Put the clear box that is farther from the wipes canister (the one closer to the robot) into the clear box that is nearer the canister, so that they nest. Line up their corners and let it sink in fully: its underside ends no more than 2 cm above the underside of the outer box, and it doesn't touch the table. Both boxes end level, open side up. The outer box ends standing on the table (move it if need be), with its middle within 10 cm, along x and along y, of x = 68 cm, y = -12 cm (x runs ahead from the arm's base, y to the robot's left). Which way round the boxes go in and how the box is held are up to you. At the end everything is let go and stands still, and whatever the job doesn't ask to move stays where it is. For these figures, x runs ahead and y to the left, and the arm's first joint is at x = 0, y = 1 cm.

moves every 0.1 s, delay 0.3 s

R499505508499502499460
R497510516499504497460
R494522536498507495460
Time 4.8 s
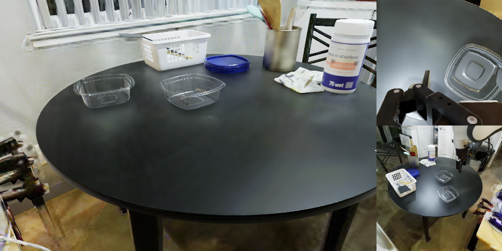C528 R431506418501597477424516563088e375411333

R492532554496509492471
R490542569495512490481
R490550579494514490492
R491556582494516489500
R493559583494518489500
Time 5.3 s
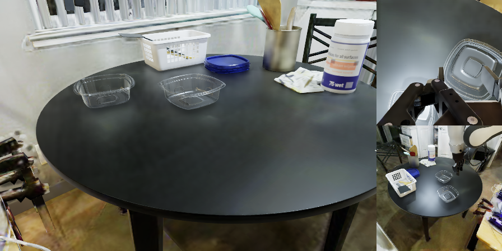C528 R427514428505596474431523568046e380413341

R496564579494518489500
R497566574493518489500
R500564558493517490500
R504562544493516490500
R507548526494513491500
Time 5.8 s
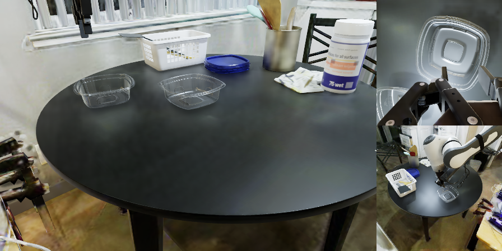C528 R422536454513593467449535579047e394425366

R509534513495511492500
R509515507496507494500
R508501504497504495500
R506493504498502496500
R504492503499501497500
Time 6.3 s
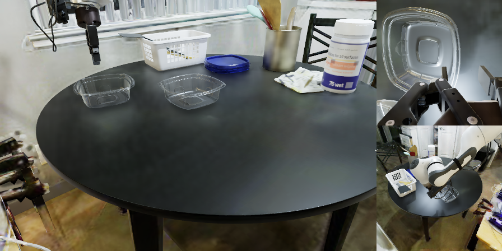C528 R422557463515590459465544583047e399441384

R504493502
R503494501
R503496501
R502497501
hold
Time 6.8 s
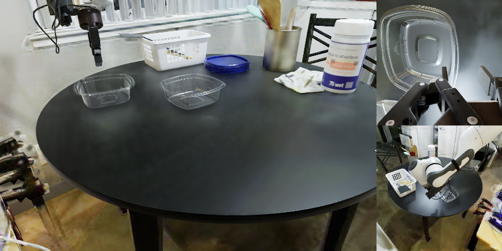C528 R423555464516589458467545583047e399443386

hold
hold
hold
hold
hold
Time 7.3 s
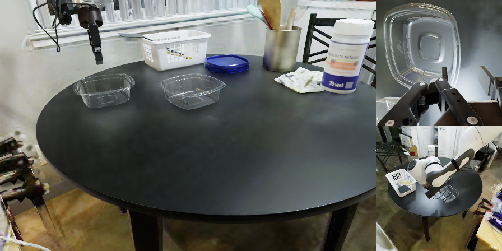C528 R423555464517589457468546583047e399443386

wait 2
R500504498
R501509495
R502514492
R503518490
R503520489
R503521489
R503521488
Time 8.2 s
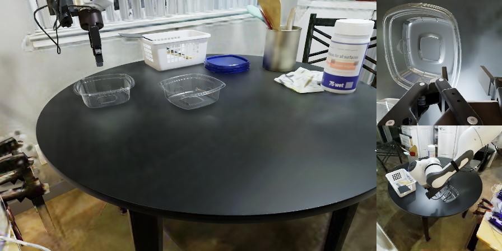C528 R424557463517588456468547582047e399444386

R503521488
R503518489
R503516490
R502511493
R501506495
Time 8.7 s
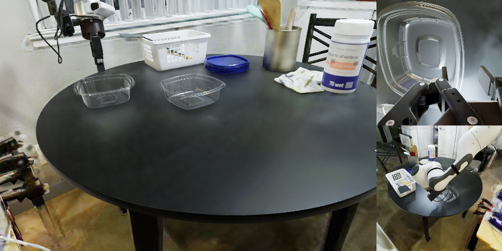C528 R425564460517588456468548582047e400445387

R500503497
R500502498
R500502498
R500502498
R500501497
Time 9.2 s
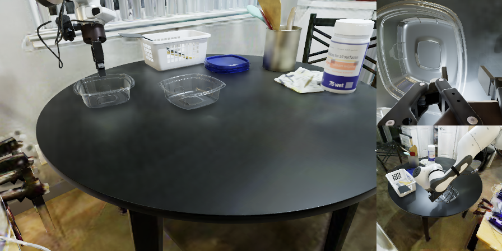C528 R425566459517588456468548582047e401445387

R500500496
R499498497
R498496498
R498495499
R499496499
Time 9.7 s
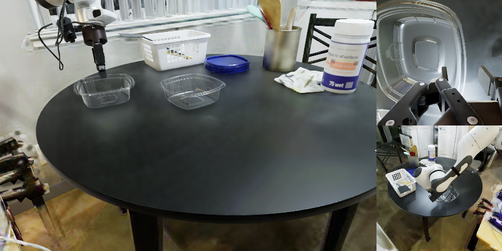C528 R426568459517589457467546583047e401445386

hold
hold
hold
R500502501
R500502501
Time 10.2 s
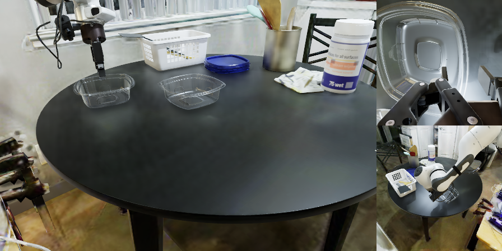C528 R425566458517589458467546583047e401444385

R500502501
R500502501
R500502501
R500502501
R500502501
R500502501
R500502501
hold
R500502501500500500460
R500501501500500500460
R500501501500500500460
R500500501500500500467
R500500501500500500478
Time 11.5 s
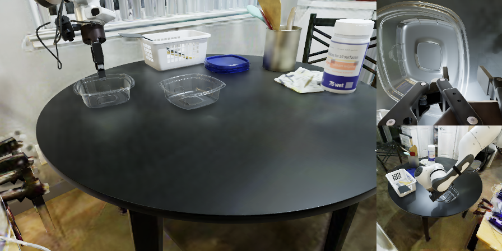C528 R425567458517589457467546583034e401444385

R500499501500500500488
R500493501500500500488
R500486501500500500488
R505469501
R510454499499498500490
R529443493499496500490
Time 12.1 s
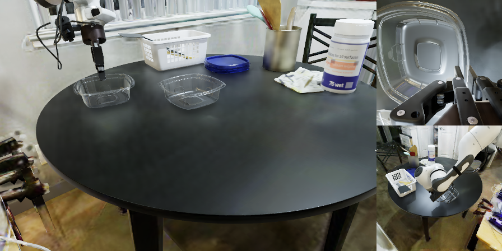C528 R425567458517589458467546583012e401443385

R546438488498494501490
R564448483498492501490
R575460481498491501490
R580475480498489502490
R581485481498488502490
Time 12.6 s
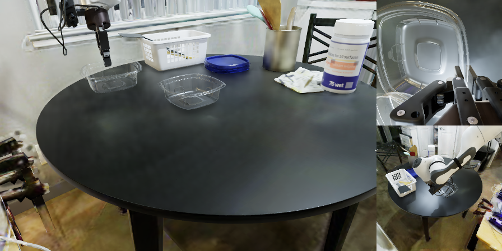C528 R437551459519589460465545582012e402440381

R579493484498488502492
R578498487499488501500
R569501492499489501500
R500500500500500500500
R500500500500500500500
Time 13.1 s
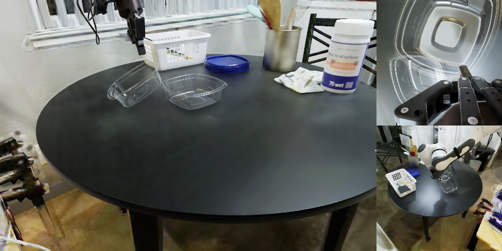C528 R468545451524589461456546577001e408438376

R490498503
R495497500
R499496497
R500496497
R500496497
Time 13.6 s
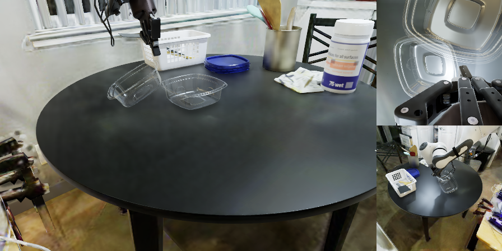C528 R474546451525589462454546576001e410439376

R492493499500501499500
R485490502500501498500
R467485507503504492500
R451482510504507487500
R438487510506509480500
R432495508507510476500
R439506503508511474500
R449515499509511474500
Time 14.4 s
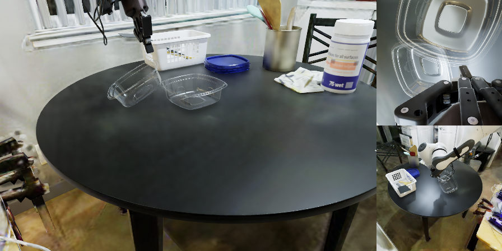C528 R464543456531588464464547581001e405437377

R467516496508510478500
R480514494507508482500
R493508495505505489500
R500503497503503494500
R503501498502501497500
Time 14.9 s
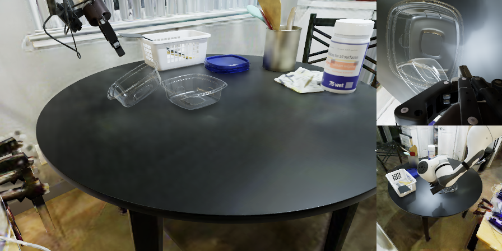C528 R443548458552578465489546588001e395434379

R504499499
R502500499
hold
hold
hold
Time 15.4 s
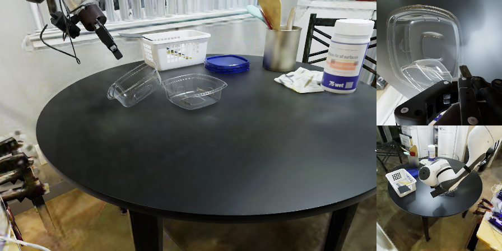C528 R443549457555576466494544589001e393434380

R499498499
R499498499
R500497499
R500498499
R500498499
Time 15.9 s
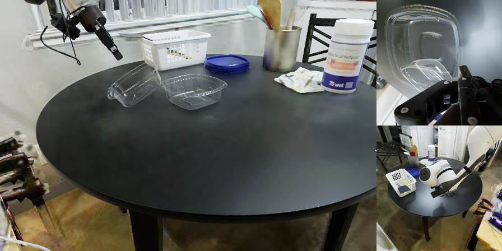C528 R443550457555576466494544590001e393434380

hold
hold
hold
hold
R502505500500500500540
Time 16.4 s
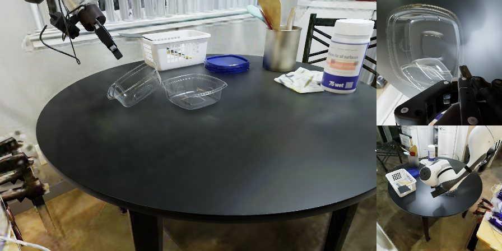C528 R443549457556576467494544590001e392434379

R504508499499500500540
R508514497499501500540
R511520497499501500533
R514525497499501499523
R515528497499501499514
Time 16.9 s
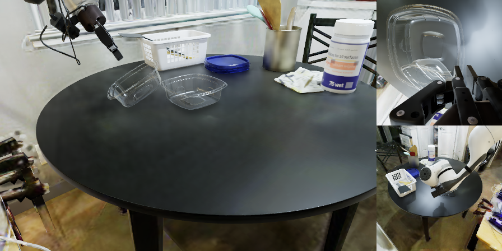C528 R444550456556576466494544589023e393434379

R515529496
R515529496
R514525497
R512522497
R509516499
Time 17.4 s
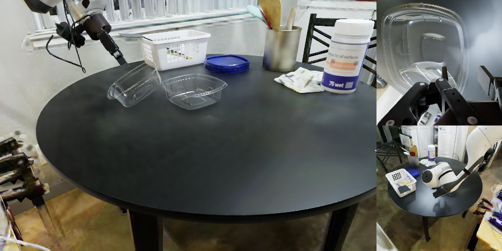C528 R448557453557575465495545589046e394436381

R506511501
R503508503
R502507503
R502506503
R502505503
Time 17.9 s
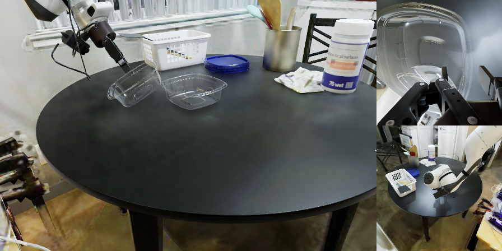C528 R451560452557575465495545589046e395438382

R501503504
R500501504
R500500503
hold
hold
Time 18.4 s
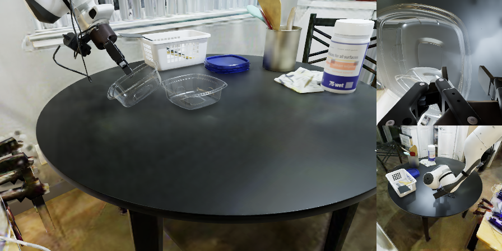C528 R451562452556575465495545589046e396439383

hold
R500499498
R500499498
R500499498
R500499498
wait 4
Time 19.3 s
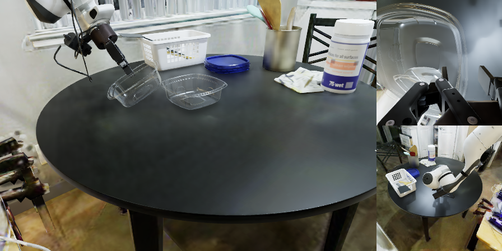C528 R451562453556575465495545589046e396439383

R500500500500500500460
R501501499500500500460
R501501499500500500460
R501501499500500500467
R501501499500500500478
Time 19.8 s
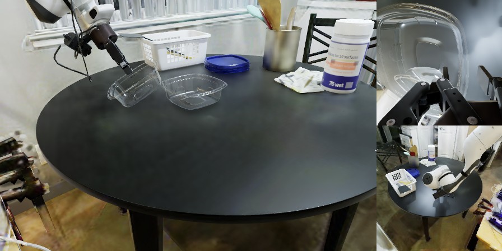C528 R451562453556575465495545589034e396439383

R501501499500500500488
R500497500500500500488
R500492500500500500489
R500483500500500501490
R500473500
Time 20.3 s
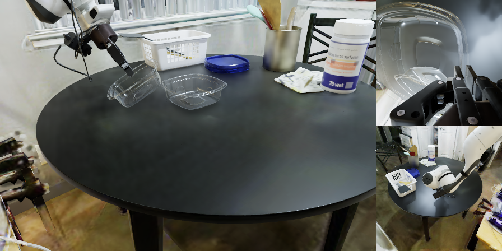C528 R452562453556575465495545589012e396439383

R502460499498497505490
R504451498496494509490
R515452496495491515490
R525456494494489518490
R536470492493487521490
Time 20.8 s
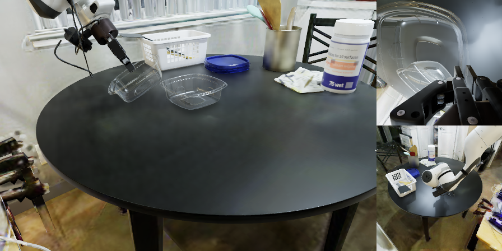C528 R453555453556575465493547588012e397437381

R542482492492485523490
R544494495492484523490
R544502499493484523490
R542507503494485521490
R541511506495487520490
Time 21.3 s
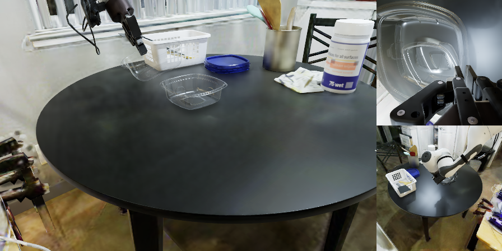C528 R468543450543583464469551580012e403433375

R537511508497490515490
R533509508498493512490
R523506508499496508490
R516504508499498506490
R507501508500499504490
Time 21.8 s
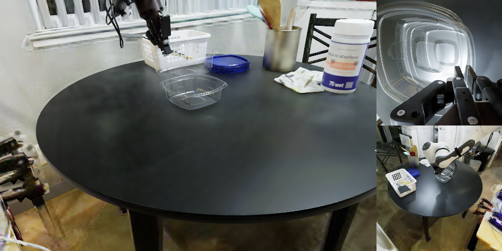C528 R485546447532588464448548570012e412438374

R501500508500499503490
R498499507
R497498506
R497498505
R497498505
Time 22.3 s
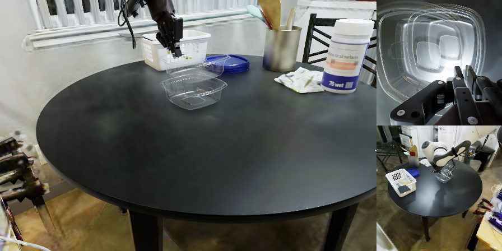C528 R490547448530588463445547569012e415442376

R497499504
R498500503
R498500502
hold
hold
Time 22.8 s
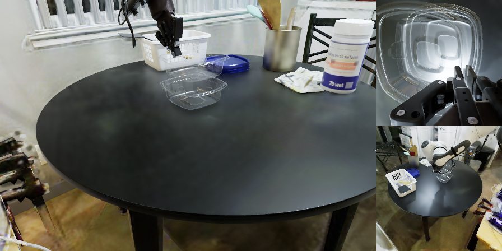C528 R489547449528589464444546569012e415442376

hold
hold
hold
hold
hold
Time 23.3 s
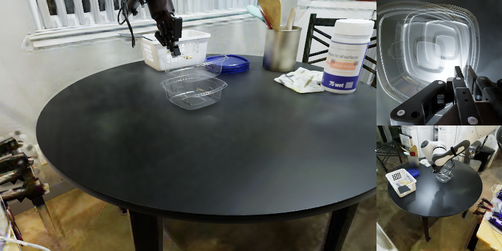C528 R489547450528589464444546569012e415443377

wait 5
R500506500
R500512500
R500522500
R500531501501501500490
R501533502
R502532502
R504528501
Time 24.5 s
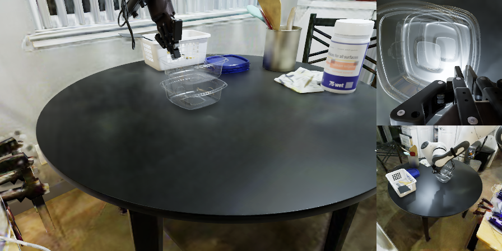C528 R488550449527589463443546568012e416444377

R505525500
R510518495
R514512490
R520507484
R523505479
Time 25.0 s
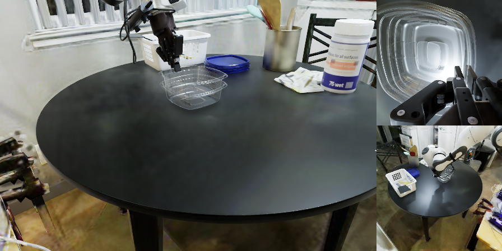C528 R489560448526589463443546569012e418448379

R520506479
R517506481
R510504487
R504502493
R500502495
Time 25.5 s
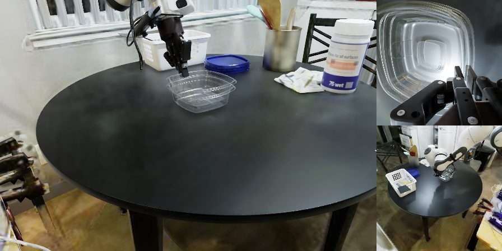C528 R496562442526589462446546570012e420448378

R500502495
R500502495
R500502495
R499502495
R498502495
R498502496
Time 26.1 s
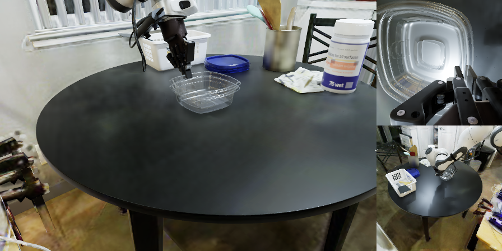C528 R498562442528589463445546570012e420448377

R498501497
R499501499
hold
R499501501
R499501502
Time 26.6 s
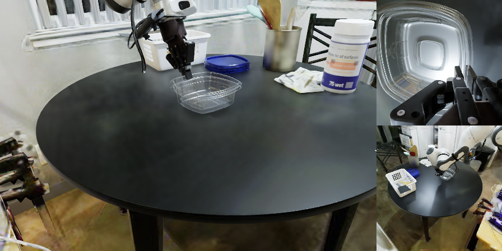C528 R497563440528589464444546569012e420447376

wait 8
R500501501500501500540
R500501501499501500540
R500500501499500500540
R501499500499500500530
R502494502500500500521
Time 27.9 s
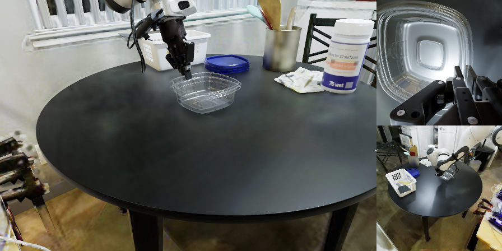C528 R497563441528589464444545570023e421446376

R501488504500500499511
R498478508
R495470511
R491459513
R489451513
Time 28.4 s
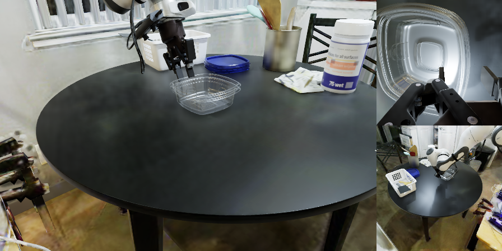C528 R496563441528589464444546570053e420446376

R489449510
R491450508
R493458504
R495466502
R496478500
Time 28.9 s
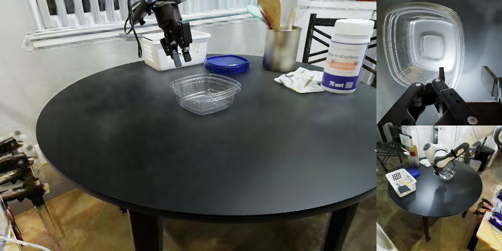C528 R494549446529589464446546570053e418444376

R497486499
R497491498
R498492498
R498492498
R498492498
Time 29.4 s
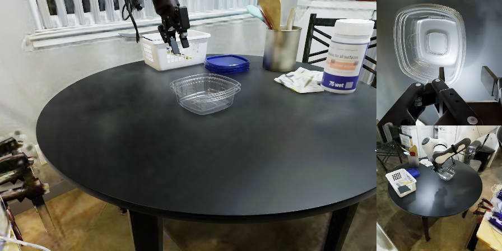C528 R493543447529589464446546571053e416441375

R499493498
R500495498
R500498498
R500501498
R499502498
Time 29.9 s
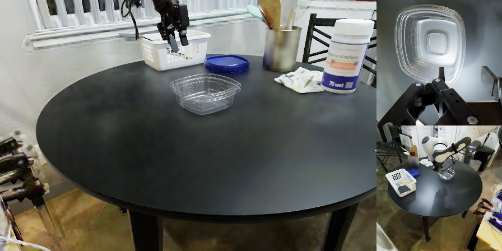C528 R492541447528589464444546570053e415441375

R499502499
hold
hold
hold
hold
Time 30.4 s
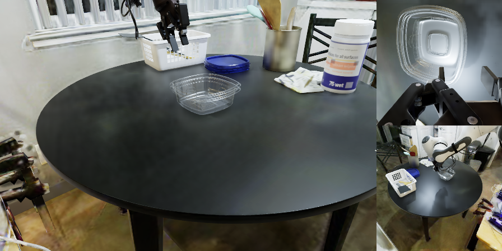C528 R492541447528589463444546569053e415440375

hold
hold
hold
hold
hold
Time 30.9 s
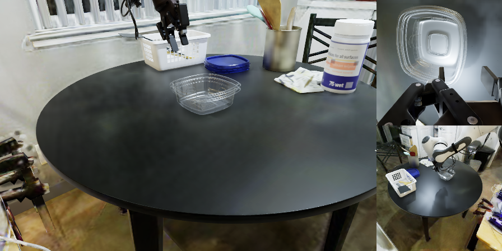C528 R492541447528589464444546569053e415440375

hold
hold
hold
hold
hold
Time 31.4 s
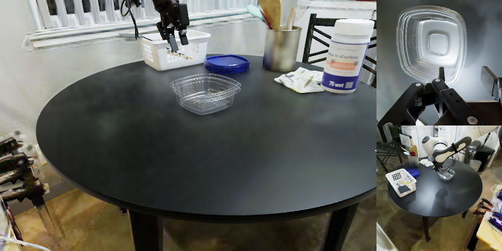C528 R492541447528589464444546569053e415440375

done
